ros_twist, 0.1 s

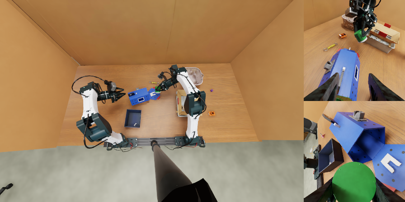R 398 -23 150, -19 81 -56, 67 -31 -68, 43. L 333 226 240, 33 -88 -33, -89 -41 21, 39. Camera 19 35 896, 35 -1 -94, -2 -100 0

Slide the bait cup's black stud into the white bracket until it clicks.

right_twist: {linear: {x: 0.014, y: -0.003, z: -0.014}, angular: {x: 0.12, y: -0.26, z: 0.19}}
right_gripper: {position: 0.000}
left_twist: {linear: {x: 0.003, y: 0.024, z: -0.091}, angular: {x: 0.09, y: -0.07, z: -0.10}}
left_gripper: {position: 0.040}
